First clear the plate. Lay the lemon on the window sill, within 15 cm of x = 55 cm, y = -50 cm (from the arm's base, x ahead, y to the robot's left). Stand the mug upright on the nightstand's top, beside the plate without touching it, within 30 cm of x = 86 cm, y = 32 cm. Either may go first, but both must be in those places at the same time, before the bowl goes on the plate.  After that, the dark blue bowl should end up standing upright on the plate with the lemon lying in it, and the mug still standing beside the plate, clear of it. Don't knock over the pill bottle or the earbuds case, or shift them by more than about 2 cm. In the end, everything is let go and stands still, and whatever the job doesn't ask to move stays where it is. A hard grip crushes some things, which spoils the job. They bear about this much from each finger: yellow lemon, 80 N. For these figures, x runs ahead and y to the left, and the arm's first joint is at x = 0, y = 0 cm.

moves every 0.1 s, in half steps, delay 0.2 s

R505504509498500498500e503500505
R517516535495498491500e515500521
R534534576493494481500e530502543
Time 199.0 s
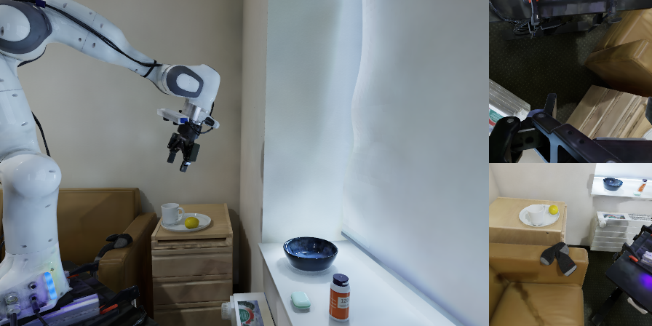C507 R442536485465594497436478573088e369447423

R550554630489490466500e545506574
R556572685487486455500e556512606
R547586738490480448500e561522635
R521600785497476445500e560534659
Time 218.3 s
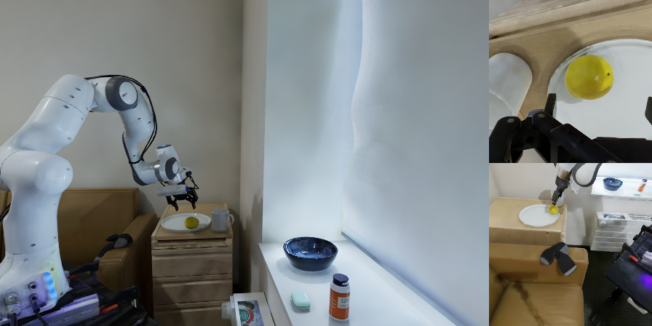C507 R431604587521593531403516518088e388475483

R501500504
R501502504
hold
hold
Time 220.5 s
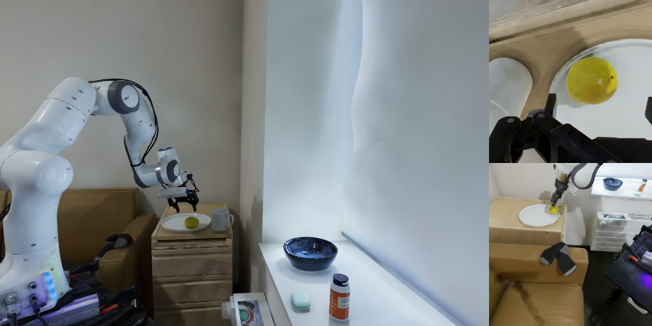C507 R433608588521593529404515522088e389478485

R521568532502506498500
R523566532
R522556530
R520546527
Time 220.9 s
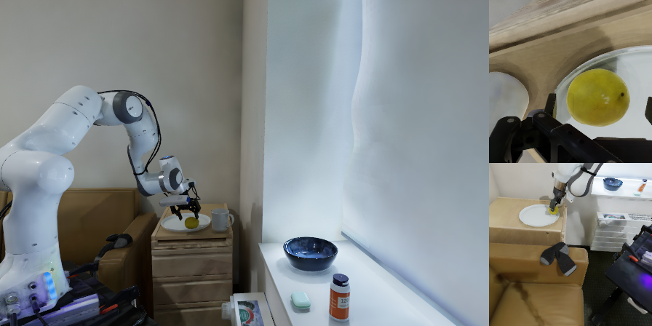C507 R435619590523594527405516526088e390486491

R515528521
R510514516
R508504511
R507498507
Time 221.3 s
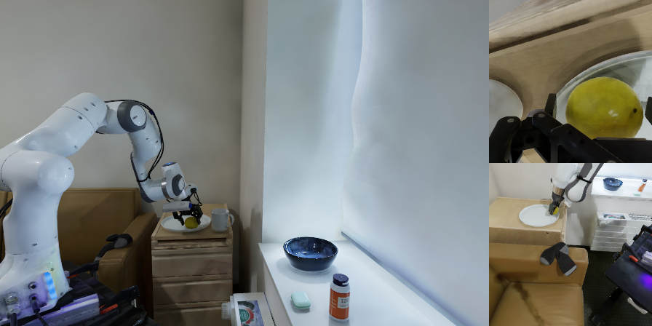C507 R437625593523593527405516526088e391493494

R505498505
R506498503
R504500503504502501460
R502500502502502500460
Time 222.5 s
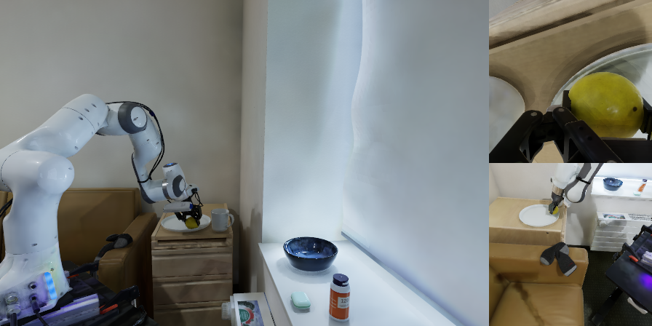C507 R438625594524593529405516528062e391493495

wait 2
R497480493
R496460489
R498432463
R502404436
R508386402
R512380376
R507406394
R503414391
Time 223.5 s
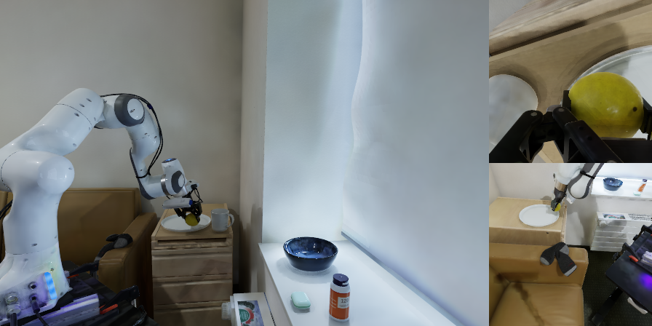C507 R439618589524593529406516529062e390486491

R499420392498494502490
R495436416498494500490
R493448442500494500490
R489460468500494500490
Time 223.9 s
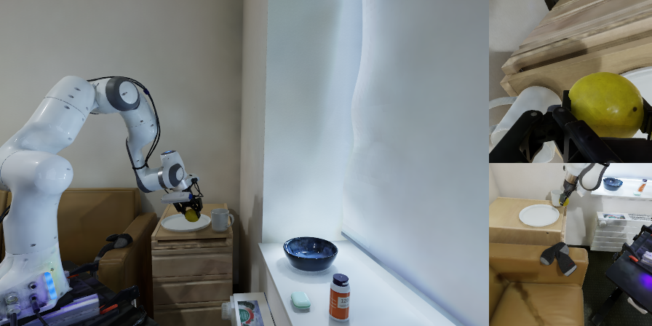C507 R442609575524593528406515530062e390475482

R489470482500492500490
R492474489500492500490
R493476493500494498490
R497476493
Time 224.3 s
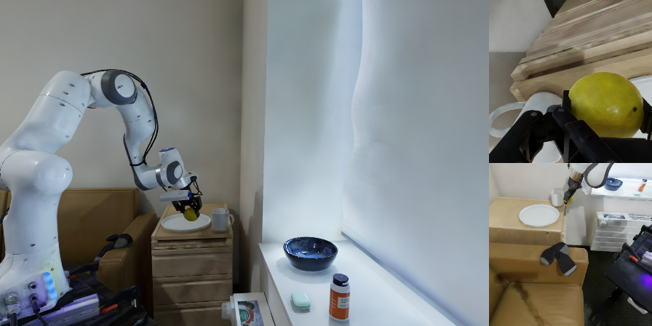C507 R441606570524593528406515530062e389471478

R499482494
R499490496
R498498498
hold
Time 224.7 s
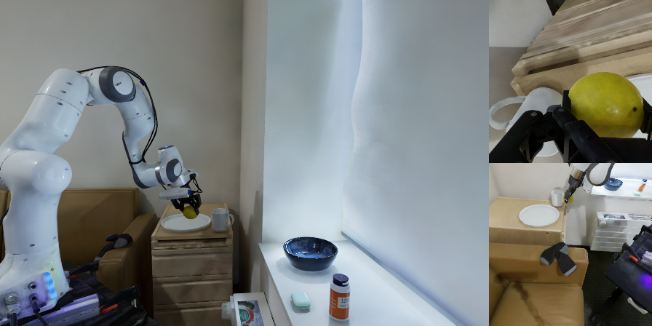C507 R441603570524593529405516527062e389469476

R500504502
R500504502
R502504502
R502504502
R502504502
R502504502
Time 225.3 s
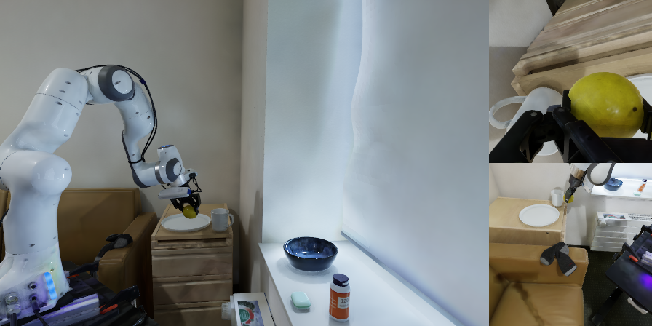C507 R441603569524593529405516527062e389469476

R502504502
R502504502
R502504502
R502504502
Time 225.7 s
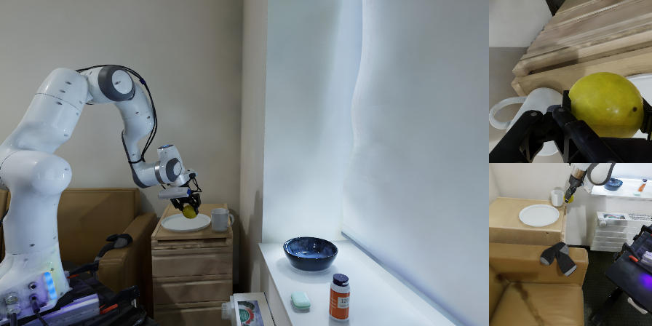C507 R441603569524593529405516528062e389469476

R502502502
R502502502
R501500504
R501500504
R518500499e508502499
R560498481498506500490e521504493
R621496452496516499490e543506485
R692492413496524501490e565510472
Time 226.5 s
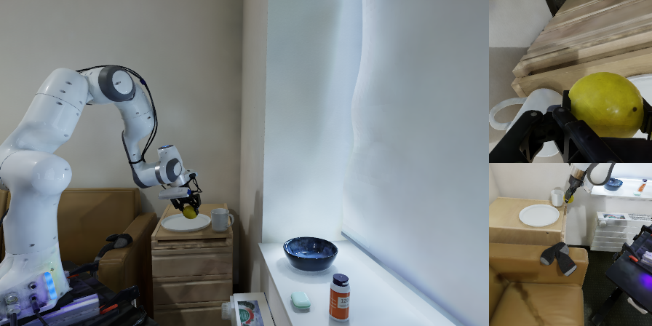C507 R441603569524593528405516528062e390469475

R750490370495532503490e586514457
R691494395497522504490e568512466
R704496366497524506490e576516457
R713498332498528510490e582518444
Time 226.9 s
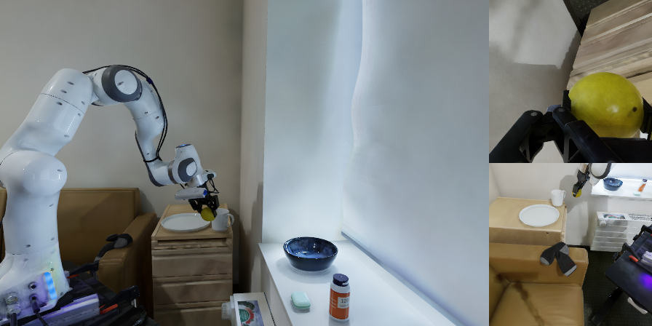C507 R469601555528594522410517541062e398470472

R656500371501522508490e564516456
R682496326505524509490e575518437
R688496285508528511490e580520420
R640498336508520511490e561516437
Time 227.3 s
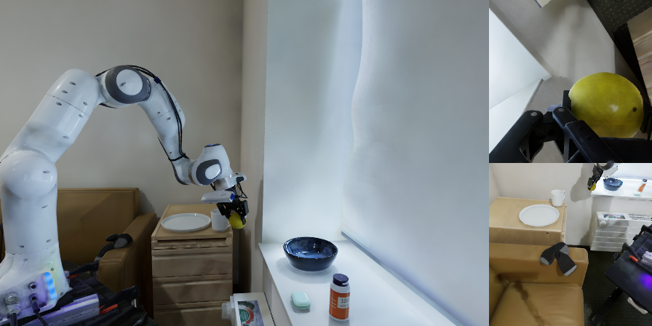C507 R500600530529595515418516554062e409472464

R650494297511524510490e566520419
R641492275515524508490e563520409
R638490247519526509490e561522396
R599494313515518504490e545518420
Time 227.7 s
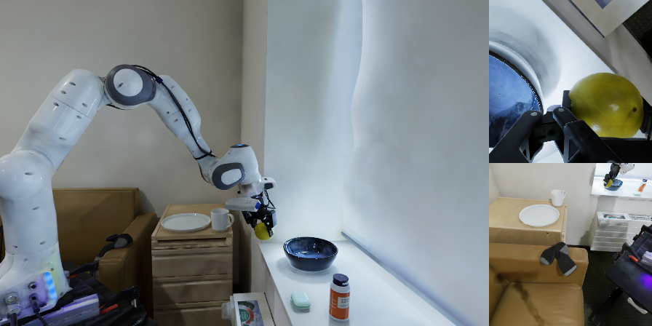C507 R524599498526596513427511567062e418474452

R581494323518516503490e537518419
R562494350518512501490e530518428
R554494367518510499490e525516435
R543494397517508497490e518514448
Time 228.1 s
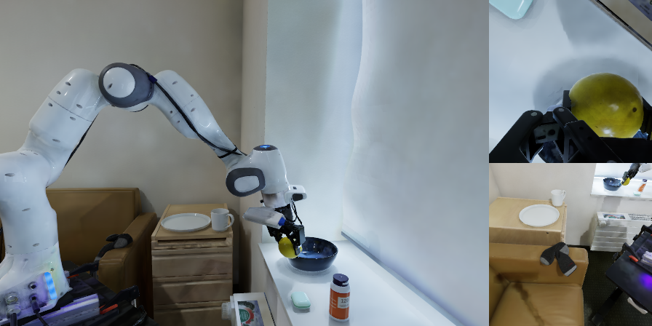C507 R540598462525596514436505577062e425476439

R527496446513502496490e511510467
R514498490509498497490
R508500515507496497490
R505500521507496497490
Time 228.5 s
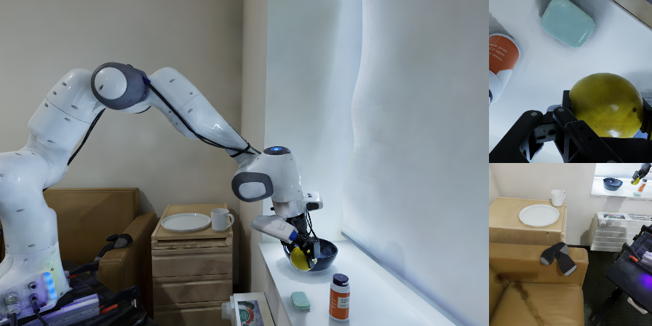C507 R545597444526595518441502581062e427477432

R504500513507496497490
R505500507
R506500503
R504500501
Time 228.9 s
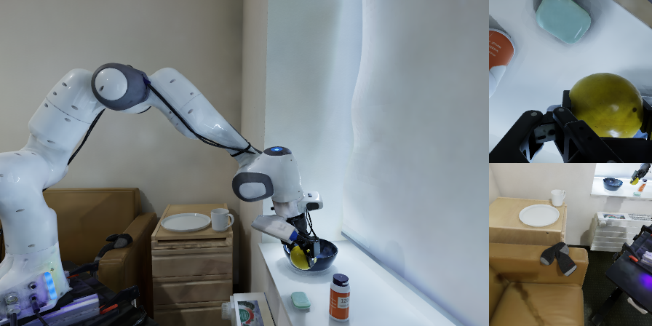C507 R546597446526594520440500580062e427477432

hold
hold
hold
hold
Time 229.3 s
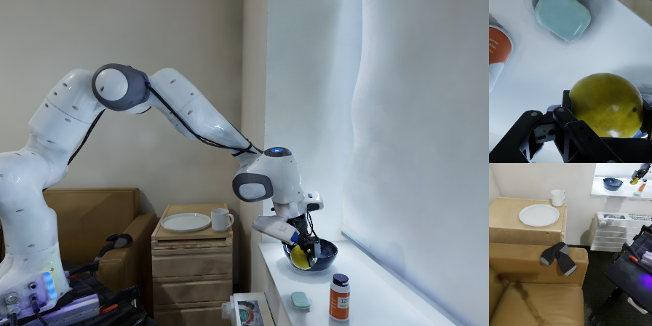C507 R546597446527594521439500579062e428478431

hold
hold
hold
R508520503
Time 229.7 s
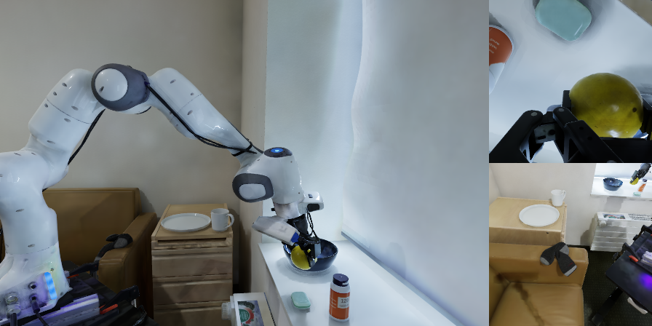C507 R546597446527594521439499579062e428478431

R513542508
R518562511
R522572514
R520560511
R523550510
R521538509
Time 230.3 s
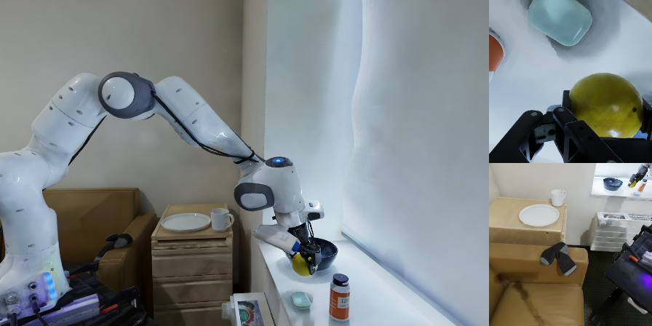C507 R547605448527594521439499579062e431482432

R519532509
R517526509
R513522506
R511518506
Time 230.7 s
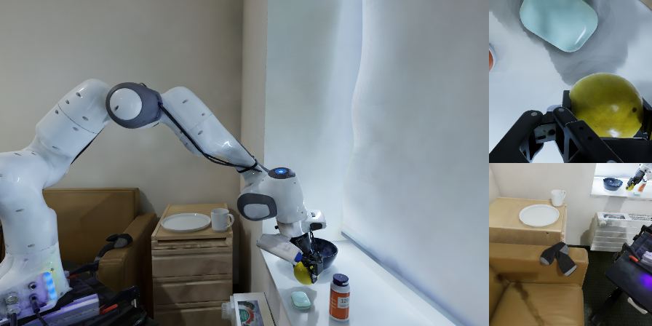C507 R549611449527594521439499579062e434487432

R511518506
R509518506
R509518506
R507516505
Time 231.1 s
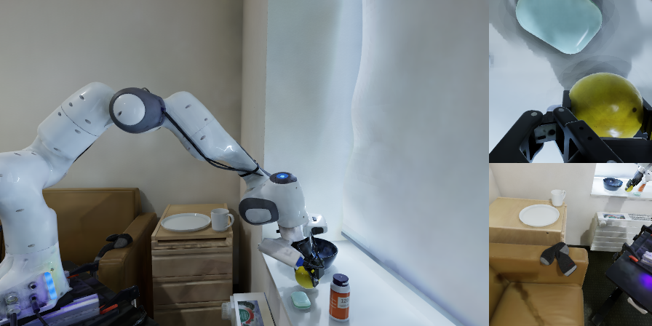C507 R550614449527594522439499579062e436490432

R507510505
R505508505
R503508505
R503508505
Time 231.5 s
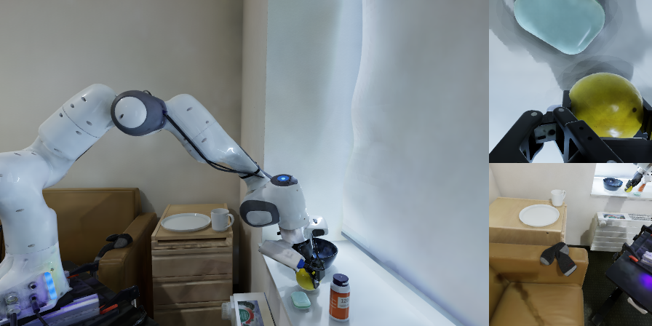C507 R551615450527594522439499579062e437491432

R502508502498500500522
R502508502498500500522
R502506502498500500522
R500506502498500500516
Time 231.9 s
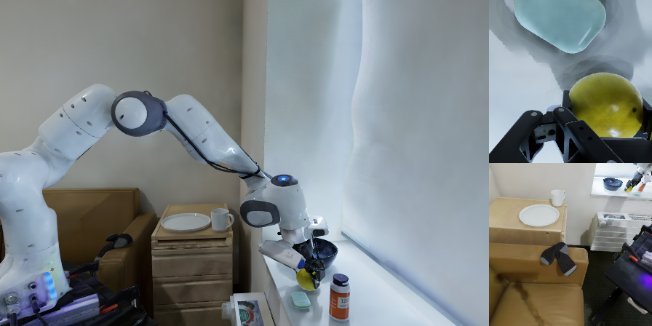C507 R551615450527594522439499579065e437492432

R500502502498500502506
hold
R499496496
R497496493
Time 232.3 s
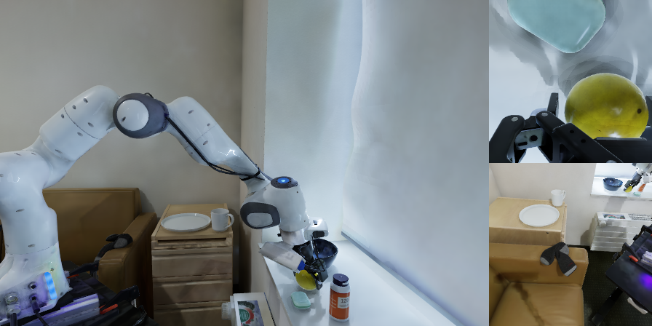C507 R552617451527594521439500579084e437493433

R495498493
R494498497
R494498499
R494498501
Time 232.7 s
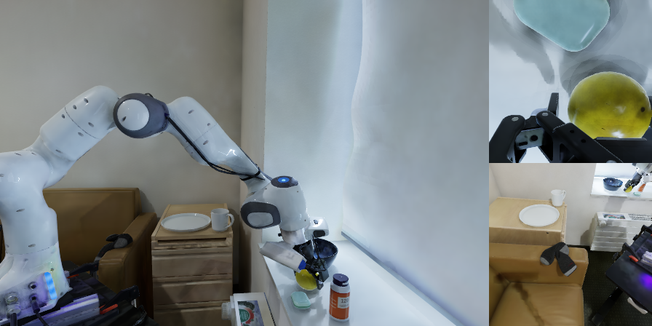C507 R552616450528594521439501579083e437493433

R496498501
R496496501
R498496500
R498496500
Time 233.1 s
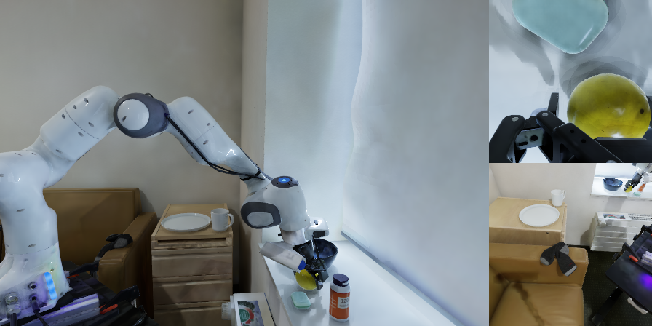C507 R552617450527594521439500579083e437493433

R498496500
R498496500
R498498500
hold
hold
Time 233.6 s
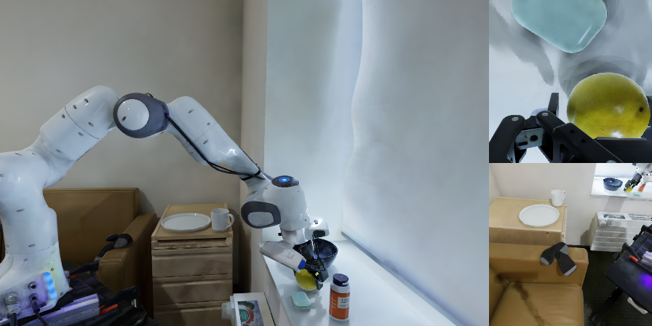C507 R552616450527594521439500579083e437493433

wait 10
R494488497
R491474494
R487458490
R483448489
R478436486
